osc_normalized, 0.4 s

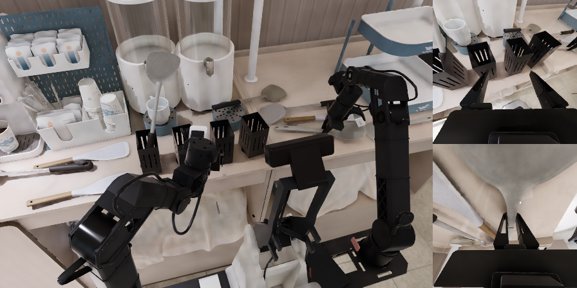R 413 -374 14, 8 20 -98, -91 40 1, 17. L 321 88 153, 84 -35 -41, -37 -93 3, 80. Camera -203 197 769, 65 -18 -74, -26 -96 0

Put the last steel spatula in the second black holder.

[0.059, 0.059, 0.354, -0.049, -0.084, 0.068, 1.00, 0.127, 0.261, 0.051, -0.097, 0.104, 0.157, -0.59]
